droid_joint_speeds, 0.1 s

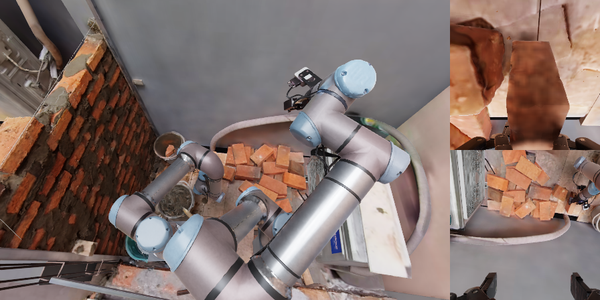R joints 45 -127 110 -94 -70 -41, 372 -292 1044, 50 -1 -87, -1 100 -1, 88. L joints 58 19 76 -224 -75 -17, 621 84 114, 65 -12 -75, 17 99 0, 41. Camera -108 -19 1615, 49 0 -87, -2 -100 -1

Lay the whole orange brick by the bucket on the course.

[0.00, 0.00, 0.00, 0.00, 0.00, 0.00, 0.00, 0.00, 0.00, 0.00, 0.00, 0.00, 0.00, 0.99]
